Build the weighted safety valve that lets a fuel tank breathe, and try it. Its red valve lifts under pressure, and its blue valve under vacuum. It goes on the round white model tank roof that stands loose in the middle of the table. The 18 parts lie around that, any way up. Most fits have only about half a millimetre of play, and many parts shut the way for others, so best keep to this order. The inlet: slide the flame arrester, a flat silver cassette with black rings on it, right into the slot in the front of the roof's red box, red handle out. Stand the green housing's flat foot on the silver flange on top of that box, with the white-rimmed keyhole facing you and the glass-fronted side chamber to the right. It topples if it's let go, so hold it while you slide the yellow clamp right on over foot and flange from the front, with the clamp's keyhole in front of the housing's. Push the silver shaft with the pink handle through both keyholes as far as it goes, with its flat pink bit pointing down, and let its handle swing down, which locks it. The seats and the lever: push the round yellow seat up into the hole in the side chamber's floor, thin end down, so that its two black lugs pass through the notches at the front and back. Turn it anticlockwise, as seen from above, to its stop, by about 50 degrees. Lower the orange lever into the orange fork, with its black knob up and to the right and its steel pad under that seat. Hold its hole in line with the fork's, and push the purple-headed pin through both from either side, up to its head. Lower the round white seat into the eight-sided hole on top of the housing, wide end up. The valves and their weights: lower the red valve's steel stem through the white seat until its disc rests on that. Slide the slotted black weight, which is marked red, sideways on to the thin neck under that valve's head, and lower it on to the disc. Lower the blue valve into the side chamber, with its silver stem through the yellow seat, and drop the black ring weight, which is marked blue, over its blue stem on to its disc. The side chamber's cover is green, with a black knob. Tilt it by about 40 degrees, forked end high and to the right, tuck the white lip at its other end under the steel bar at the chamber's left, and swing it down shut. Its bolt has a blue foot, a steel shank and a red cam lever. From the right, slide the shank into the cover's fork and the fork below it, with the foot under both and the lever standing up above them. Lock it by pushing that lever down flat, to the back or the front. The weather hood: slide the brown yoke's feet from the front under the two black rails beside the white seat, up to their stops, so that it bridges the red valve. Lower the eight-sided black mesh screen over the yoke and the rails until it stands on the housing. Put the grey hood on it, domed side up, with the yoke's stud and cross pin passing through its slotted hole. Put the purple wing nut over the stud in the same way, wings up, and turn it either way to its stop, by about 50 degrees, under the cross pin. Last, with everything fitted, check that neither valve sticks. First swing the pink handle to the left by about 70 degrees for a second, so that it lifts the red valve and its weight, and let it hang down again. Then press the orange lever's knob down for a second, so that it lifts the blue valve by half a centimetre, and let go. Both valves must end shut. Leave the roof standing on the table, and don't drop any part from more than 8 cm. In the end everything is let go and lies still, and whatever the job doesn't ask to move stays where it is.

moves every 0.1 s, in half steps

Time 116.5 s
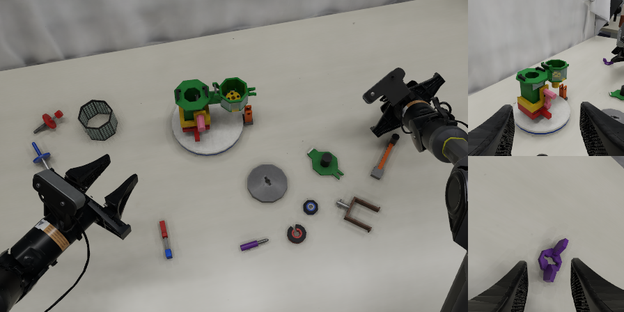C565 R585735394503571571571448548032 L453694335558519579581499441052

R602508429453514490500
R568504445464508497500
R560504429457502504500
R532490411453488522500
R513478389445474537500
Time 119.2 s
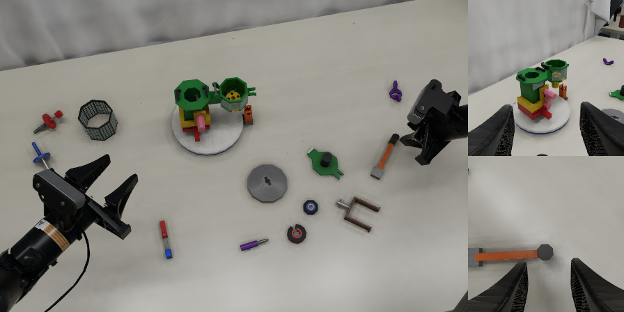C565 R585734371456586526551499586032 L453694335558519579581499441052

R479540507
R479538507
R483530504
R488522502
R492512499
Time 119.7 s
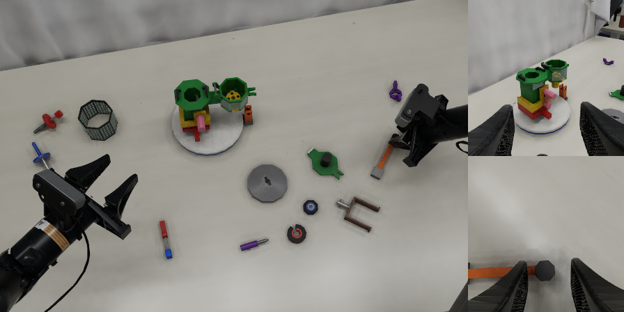C565 R582740373456586526551499586032 L453694335558519579581499441052

R494506497
R497502496
R497502496
R497502496
R496502497
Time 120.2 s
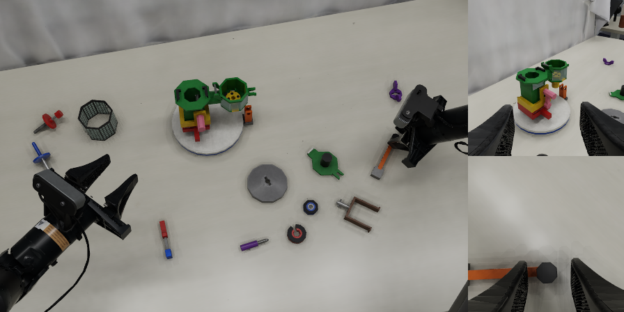C565 R581740373456586526550500587032 L453694335558519579581499441052

hold
hold
hold
hold
R502498500500500500468
R502500500500500500468
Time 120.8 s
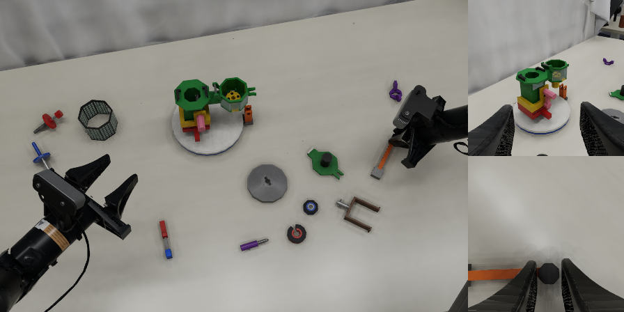C565 R581741373456586525550500587016 L453694335558519579581499441052

R500500500500500500483
R500498500500500500487
R502498500500500500487
R502500500500500500487
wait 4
R502484500
R504468503
R489446507497504496490
R476426513493508491490
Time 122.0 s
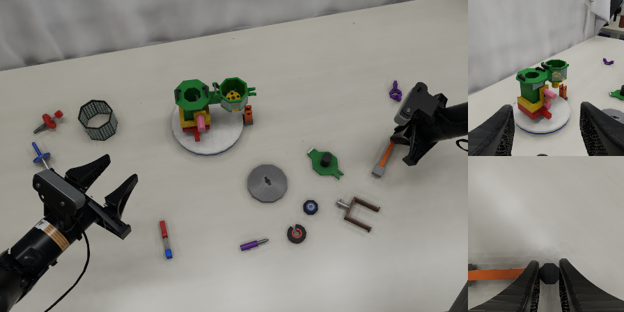C565 R581737373458587525551500586014 L453694335558519579581499441052

R452420528492518483490
R432424539489526476490
R419426546493536475490
R417426545499542476490
R414434537503546478490
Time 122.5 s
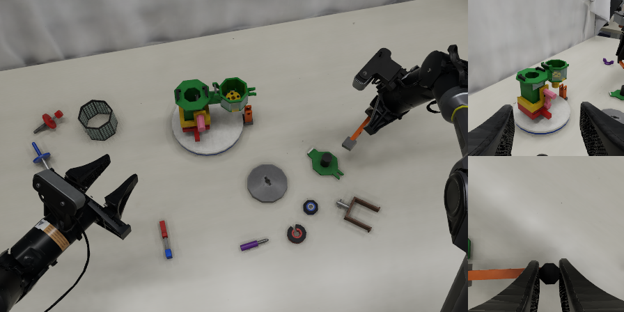C565 R565725382477594526566495575014 L453694335558519579581499441052

R413440533507546481490
R410452522510548483490
R409458516514550486490
R408474506516550488490
R407484502520550489490
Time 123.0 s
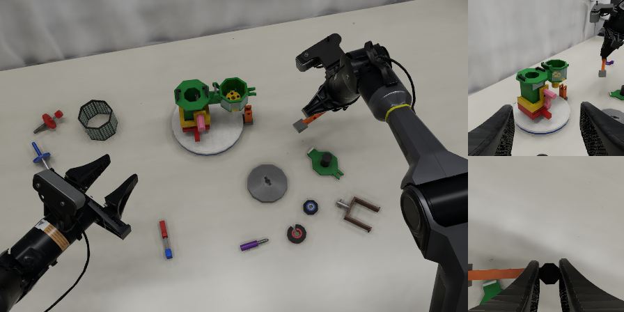C565 R545719384498594534584483551014 L453694335558519579581499441052

R404500493521548491490
R403514487523546493490
R403516483529542496490
R404514481533538498490
R424508494528528502490
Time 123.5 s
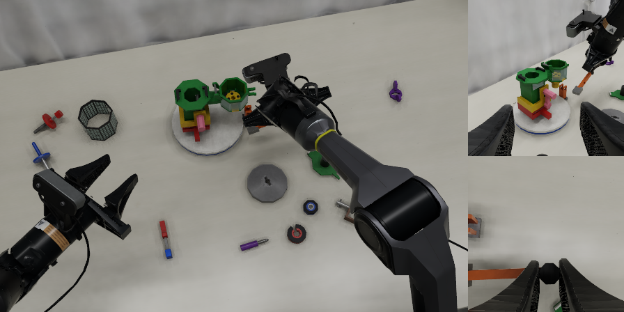C565 R524723379515587547594472522014 L453694335558519579581499441052

R443502506524520503490
R473494521516512502490
R494486529512508502490
R503484523506504501490
R506486515
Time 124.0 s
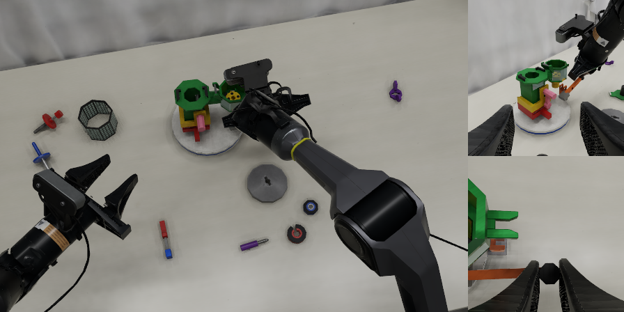C565 R517724381516584552595472515014 L453694335558519579581499441052

R509488511
R509490509
R507492509
R507492507
R503494504
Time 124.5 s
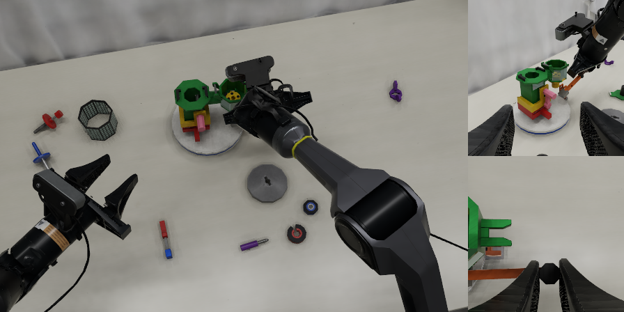C565 R518723382517584552595472513014 L453694335558519579581499441052

R504496503
R502496502
hold
hold
hold
R499498508
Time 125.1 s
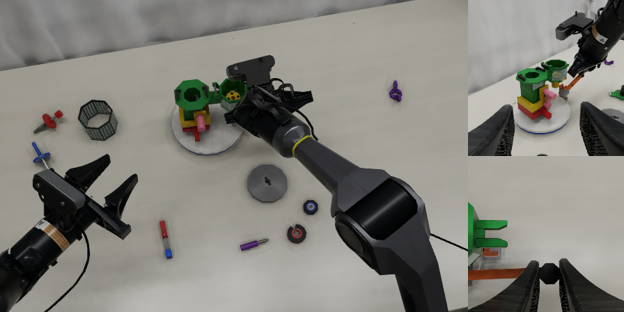C565 R518723382517583553595472513014 L453694335558519579581499441052

R498500516502500502490
R497500520
R497504520
R498504512500500502490
R497504510
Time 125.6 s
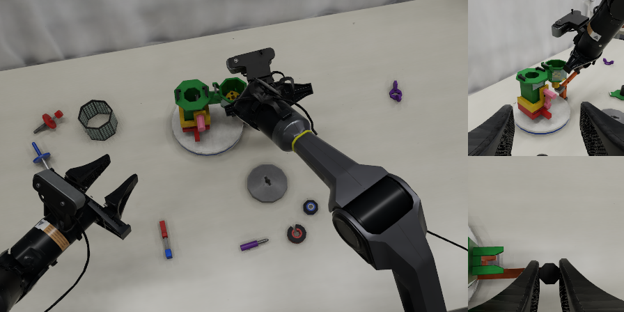C565 R518722386517582554595472513014 L453694335558519579581499441052

R495504509499500504490
R493506509
R496508503499498508490
R496510499498498512490
R496514499498498514490
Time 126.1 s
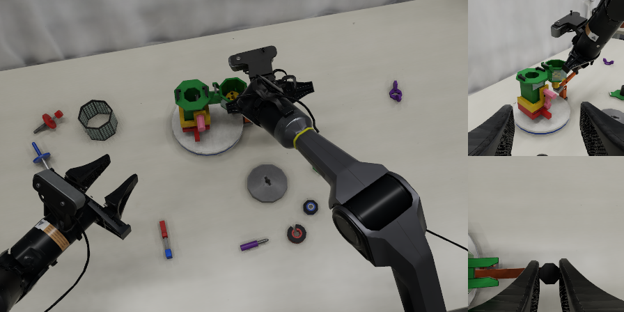C565 R519723388515583554596474513014 L453694335558519579581499441052

R494510499500498516490
R494504497500498512490
R492502497499498508490
R493500495499500506490
R493498495
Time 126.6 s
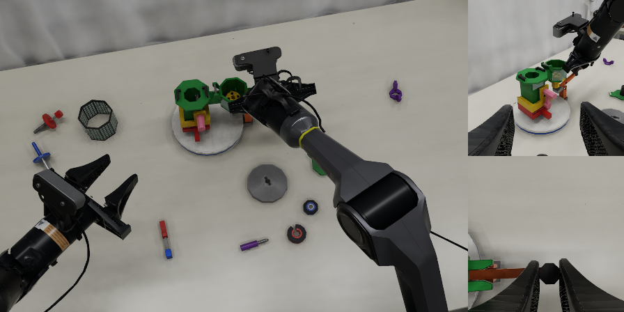C565 R519724388512584554597478513014 L453694335558519579581499441052

R493498495
R493498495
R493498495
R495498495
R496500497
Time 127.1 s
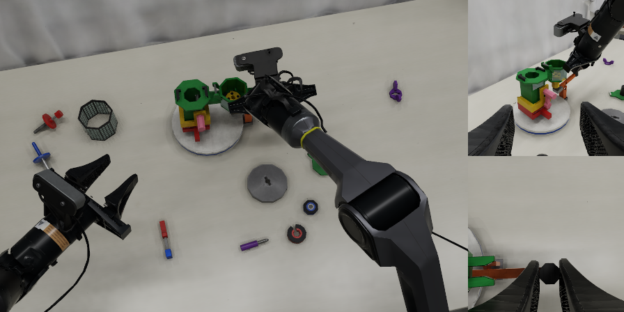C565 R519724387510584553597480513014 L453694335558519579581499441052

hold
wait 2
R500502502499498504490
R500504500499500506490
R498506500499500510490
R502506500499500510490
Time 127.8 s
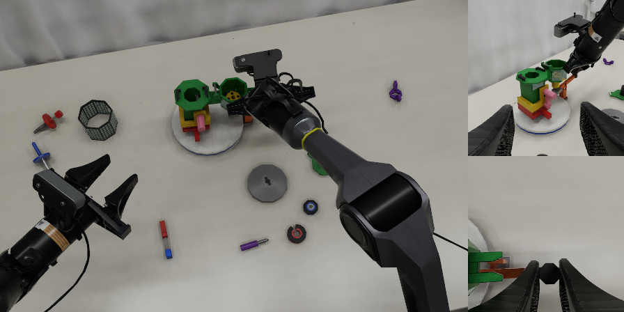C565 R518725387507585553598484514015 L453694335558519579581499441052

R504506503498500512490
R506508503498500512490
R506508503498500512490
R506508503498500512490
R503508506497500508490
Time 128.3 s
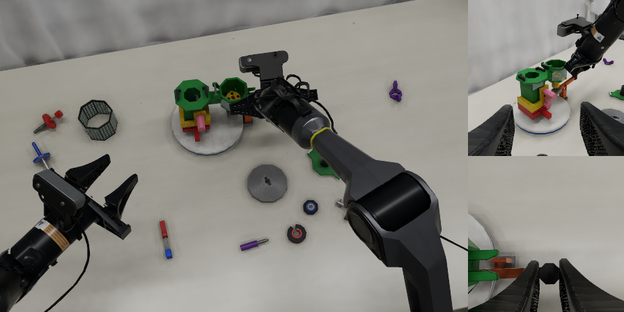C565 R518726387500585552599491514015 L453694335558519579581499441052

R503508508497502506490
R503506510
R503506510499502504490
R504508513
R505512511499500504490
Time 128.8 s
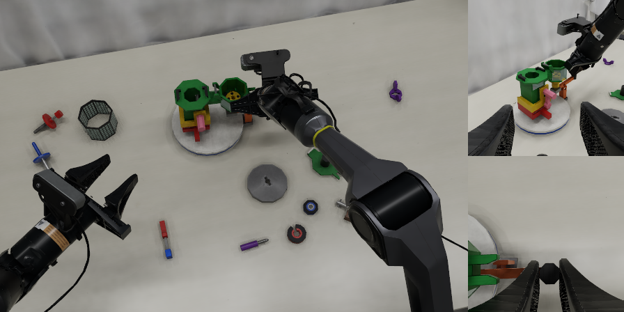C565 R517726387498586552599494514015 L453694335558519579581499441052

R504512513
R504512513499500506490
R505514509497502510490
R505516505496502512490
R506518503496502514490
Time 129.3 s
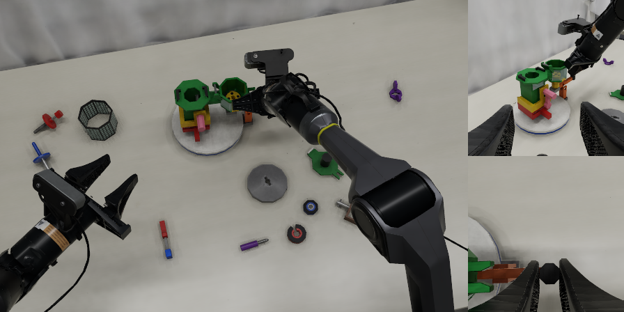C565 R517727388493586551599500514015 L453694335558519579581499441052

R506518503498500516490
R506516503498500516490
R506512503498500516490
R506512503498500516490
R506510503498500516490
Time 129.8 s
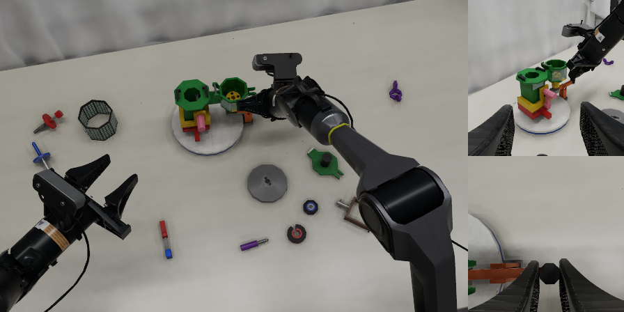C565 R518731388484585549598510515015 L453694335558519579581499441052

R506512503500500516490
R506512503498502516490
R506512503498502514490
R506512503498500514490
R506508503499500510490
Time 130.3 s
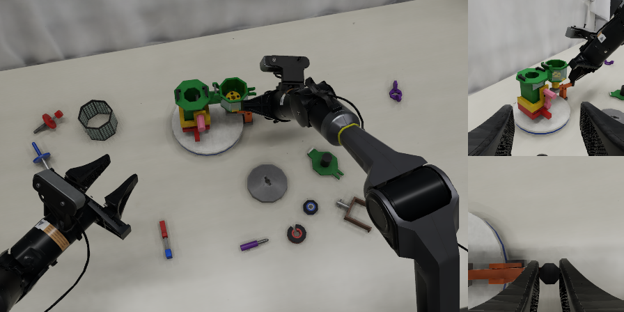C565 R518733388475584548597521514015 L453694335558519579581499441052

R506506503
R504504503
R504502503
R506502503
R506504503
R506502503
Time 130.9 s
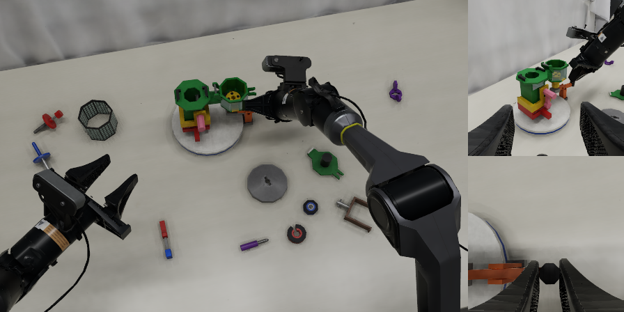C565 R518733388473584548596522514015 L453694335558519579581499441052

R504502501
hold
hold
hold
hold
hold
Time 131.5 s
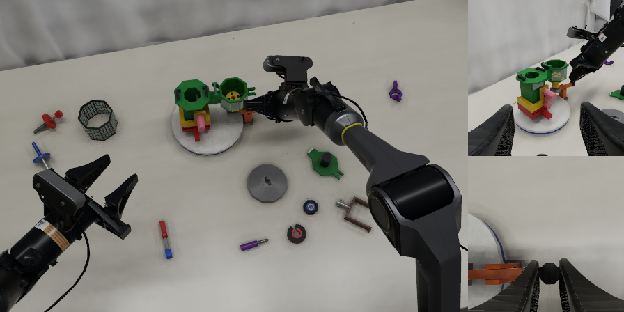C565 R519733388474584548596522514015 L453694335558519579581499441052

L523518497497508504477
L545536494495518509477
L575564486488530515489
L596588477483538518500
L606602462481542520500
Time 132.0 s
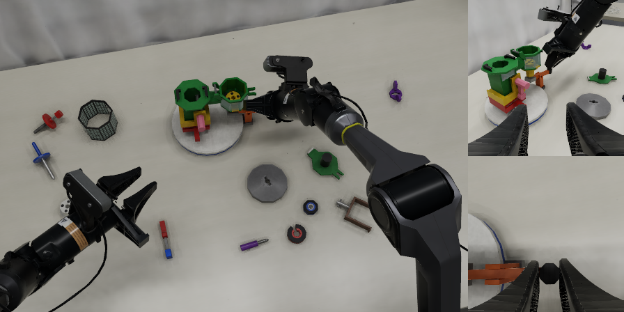C565 R519733388474584548596522514015 L465703333568527568570500429030

L607606452483544522500
L601604441483544522500
L596604434485544522500
L591602425487544522500
L590602419487546522500
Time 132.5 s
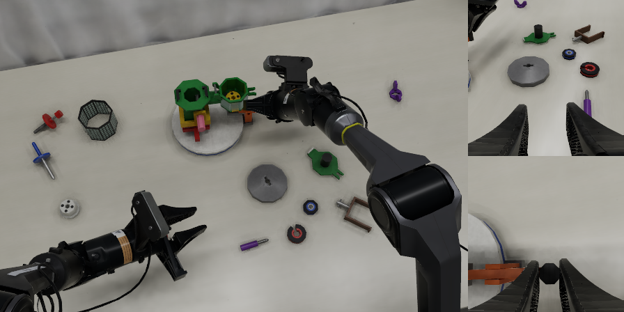C565 R519733388474584548596522514015 L486723321580544541545499411030

L574592433491536519500
L559584449494528513500
L540564473497516508500
L527546492497506504500
L516526500
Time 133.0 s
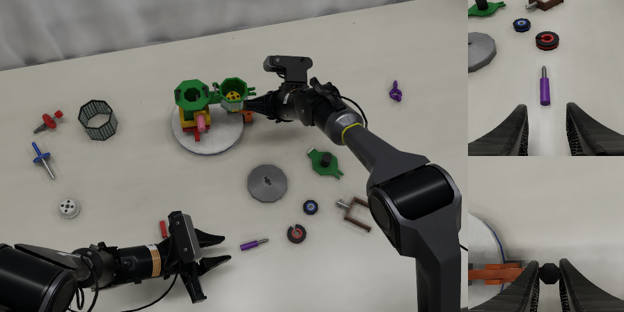C565 R519733388474584548596522514015 L496737313582552526531499405030

L508512499
L504506499
L504504497
L504504497
L504504497
L504504497
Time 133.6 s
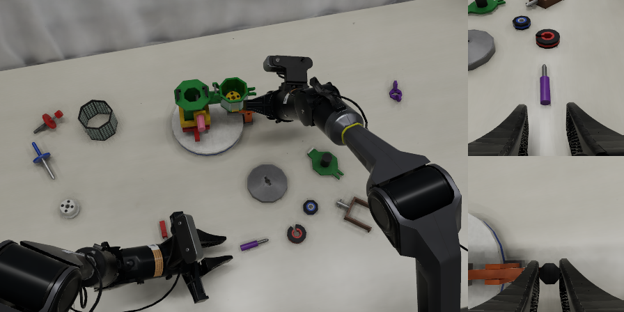C565 R519733388474584548596522514015 L496738313582552526531499405030

L504502499
hold
hold
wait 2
L513510506
L524522513500502502500
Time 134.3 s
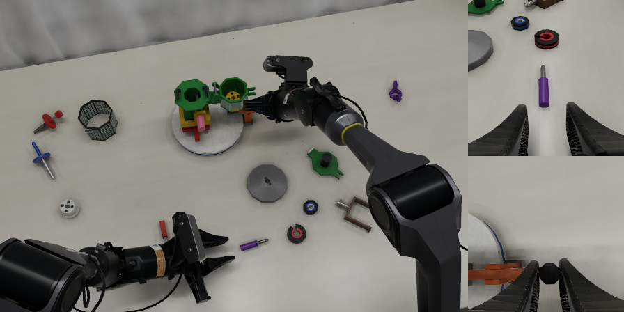C565 R519733388474584548596522514015 L498739313582551526531499405030

L532524514
L532524514
L531524512
L531524512
L523520509
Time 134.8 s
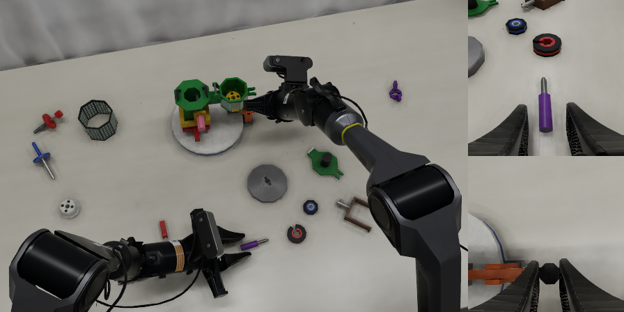C565 R519733388474584548596522514015 L505743316583550525529499404030

L515516506500498502500
L505510505
L500508502
L498504502
hold
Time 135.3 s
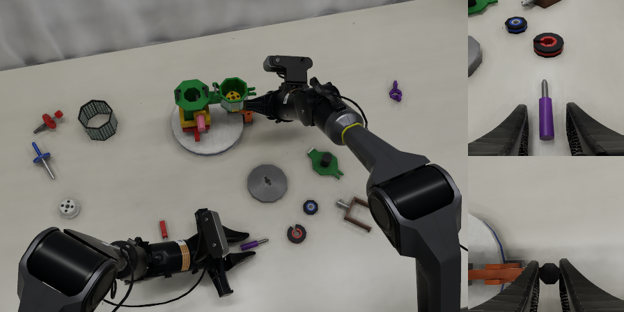C565 R519733388474584548596522514015 L507744317582551525530499405030

hold
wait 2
L498502500500500502470
L498502502500500502470
L498502502500500502485
L498502500500500502491
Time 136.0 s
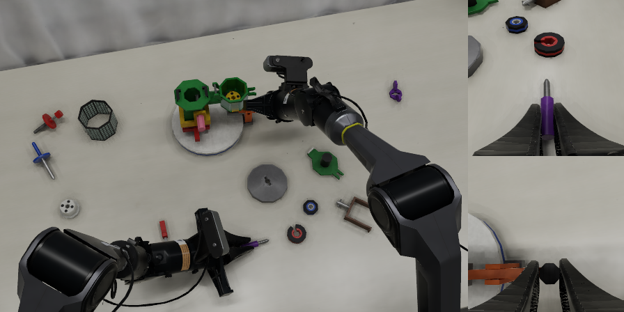C565 R519733388474584548596522514015 L507744317582551525530499405010

L498502500500500502491
L498502500500500502491
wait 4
L496488499
L496476499498498500491
L505454523497488494491
L516434545498478486491
L525438586495458477491
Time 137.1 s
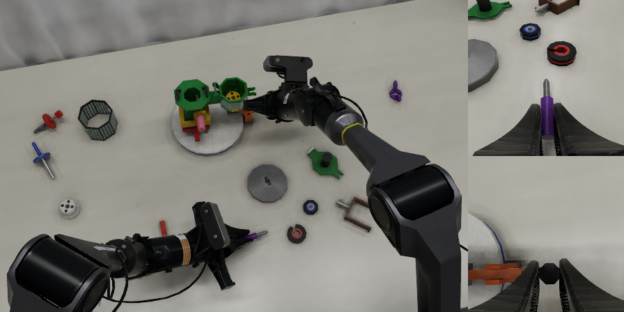C565 R519733388474584548596522514015 L507739321580552531537498407010

L528446619494442471491
L524452638491430462491
L515460641486424458491
L506470634482420453491
L499474625481420449491
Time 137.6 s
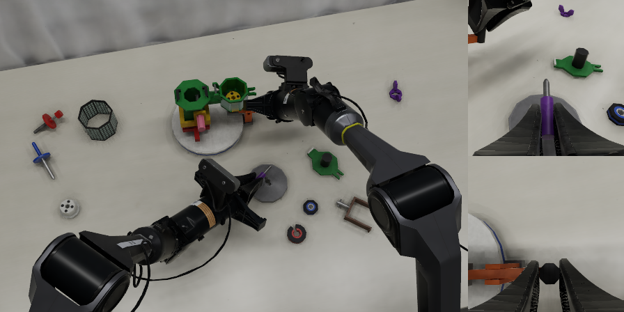C565 R519733388474584548596522514015 L510732349566538565575479437010

L492482608479422447491
L487490595475424444491
L486502577473428444491
L486510563473430444491
L488514543476440450491
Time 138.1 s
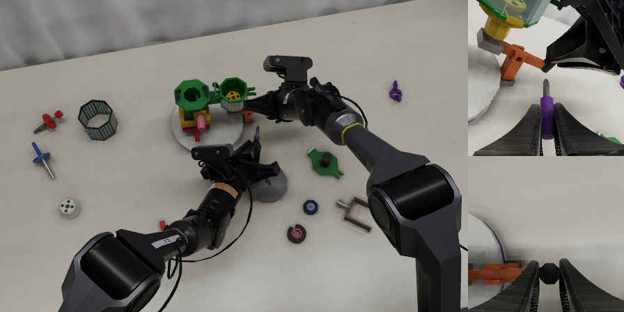C565 R519733388474584548596522514015 L508733366538534586581443487010

L490516529480450455491
L490512527488464468491
L490506529493476479491
L490500529497486490491
L493496525503492494491
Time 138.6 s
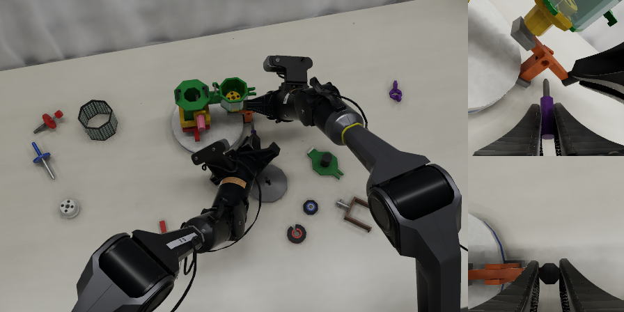C565 R519733388474584548596522514015 L508737370526537589570429509010

L494494517
L490494515
L488492513
L490492511
L490492511
L491492509
L491492509
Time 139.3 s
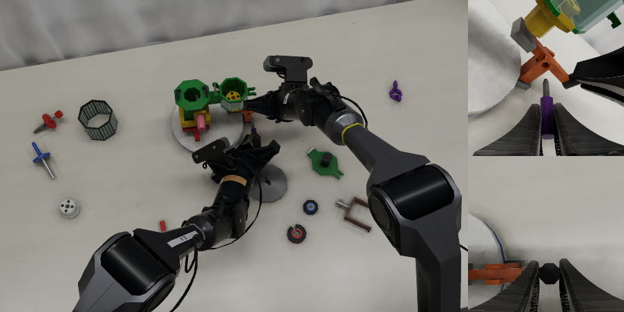C565 R519733388474584548596522514015 L507737371526537589570429509010

L493492507
L495494505
L498496502
hold
hold
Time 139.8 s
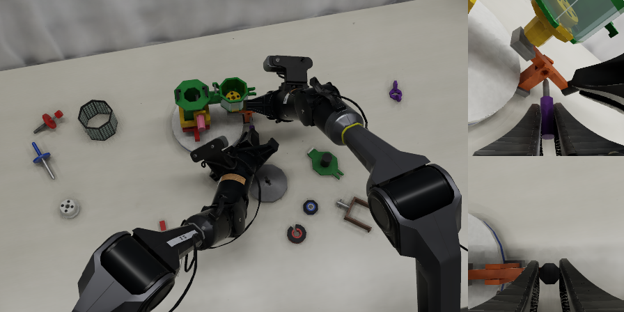C565 R519733388474584548596522514015 L507736372525535590570429508010

hold
hold
R502502500
R506502503498502500490
R506502503
R506502501
R506502501
R504502503
R506502503
R506502501
R504502503
R504502503
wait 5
L498498500
L496496501498500500491
L496498503
L495498505
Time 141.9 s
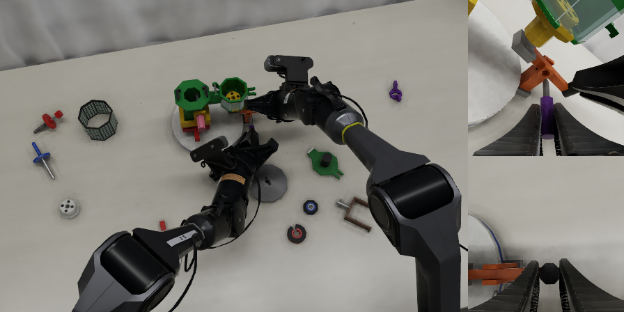C565 R519733388474584547597523513015 L506736372525535590570429509010

L497498508
L499498508
L501498506
L501498504
L501498504
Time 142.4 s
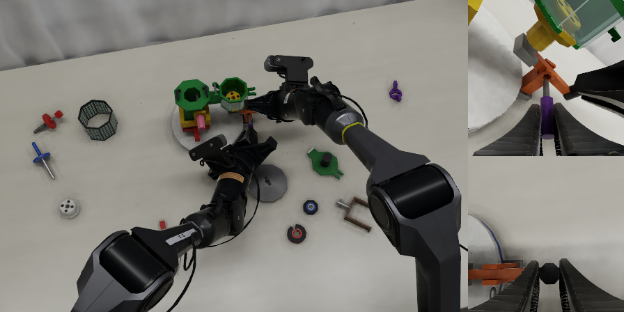C565 R519733388474584547597523513015 L506736373524535590570429509010

L501498504
hold
hold
hold
hold
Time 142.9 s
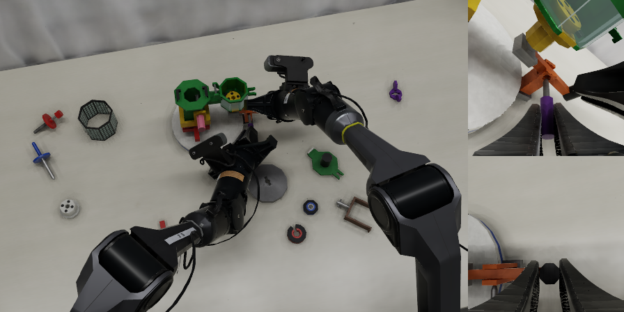C565 R519733388474584547597523513015 L506736373525536590570429509010

L500498502
L499498504500500498491
L499500506
L501500508502502500491
L501502506
L501504506
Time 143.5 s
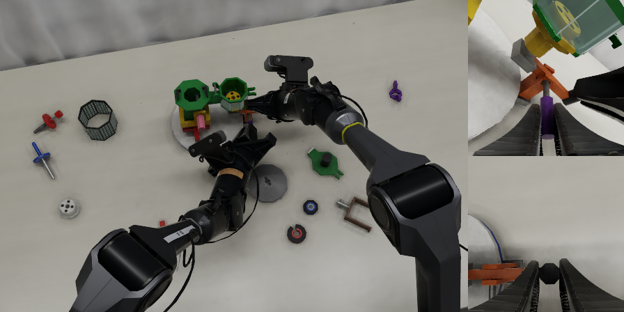C565 R519733388474584547597523513015 L506735375525536590570429509010

L501502510
L500502514
L500502512
L500500512
L500500514
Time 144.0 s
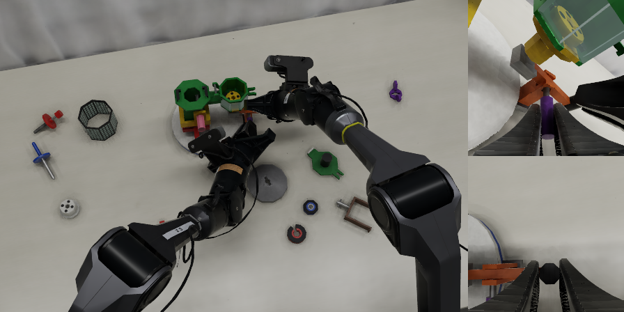C565 R519733388474584547597523513015 L505736377525536590569428509010

L500502512
L500502514
L500500514
L500500512
L500500512
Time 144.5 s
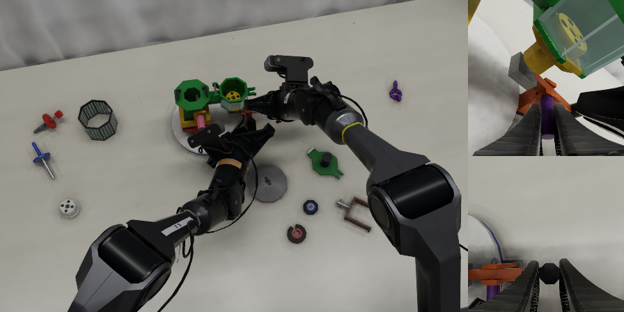C565 R519733388474584547597522513015 L505736379525536590569428509010

L500500516
L500500500500500500491
L500500500
hold
hold
